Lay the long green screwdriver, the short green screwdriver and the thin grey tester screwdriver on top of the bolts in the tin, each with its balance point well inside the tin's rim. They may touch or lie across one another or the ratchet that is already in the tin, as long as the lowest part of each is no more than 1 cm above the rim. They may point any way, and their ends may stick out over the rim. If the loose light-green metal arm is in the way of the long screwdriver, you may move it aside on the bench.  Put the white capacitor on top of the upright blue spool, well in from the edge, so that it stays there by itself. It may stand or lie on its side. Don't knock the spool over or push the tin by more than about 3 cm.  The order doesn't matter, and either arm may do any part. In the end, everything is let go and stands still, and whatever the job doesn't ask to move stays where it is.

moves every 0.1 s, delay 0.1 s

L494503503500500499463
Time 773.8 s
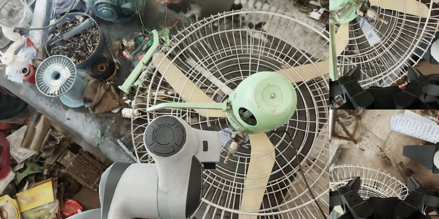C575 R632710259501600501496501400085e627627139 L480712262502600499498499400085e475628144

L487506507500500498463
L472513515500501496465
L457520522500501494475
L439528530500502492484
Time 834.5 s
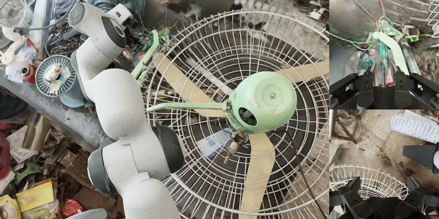C575 R632710259501600501496501400085e627627139 L432771371531594514563491422027e455676256

L507526510
L505521510
L503516511
L502512512503499499500
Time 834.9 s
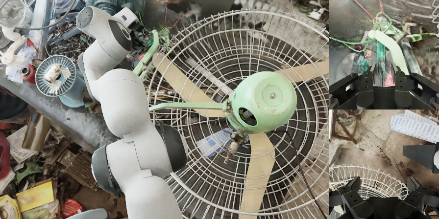C575 R632710259501600501496501400085e627627139 L435778371530594513562491422027e456679257

L502510512503499499500
L502507512503500499500
L501506512503500499500
L501505512503500499500
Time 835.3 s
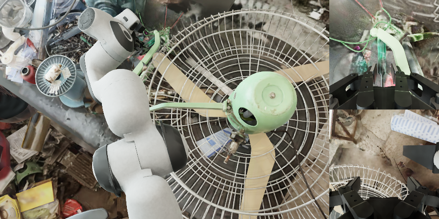C575 R632710259501600501496501400085e627627139 L435779371530594513562491422027e456680257

L501505512503500499500
L501505512503500499500
L500504511503499499500
L499502509
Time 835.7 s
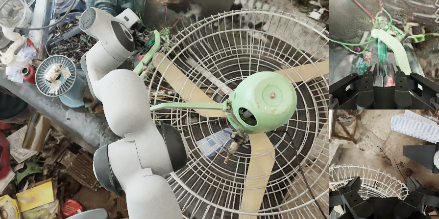C575 R632710259501600501496501400085e627627139 L436780372530594514562492422027e456681257

L498500506
L498498504
L499499502
hold
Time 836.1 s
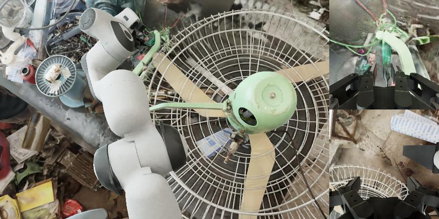C575 R632710259501600501496501400085e627627139 L435781374531594516563493422027e456683258

hold
L501499499
L501499498
L501499498
L501499498
L501499498
L501499498
L501499498
L501499498500501500473
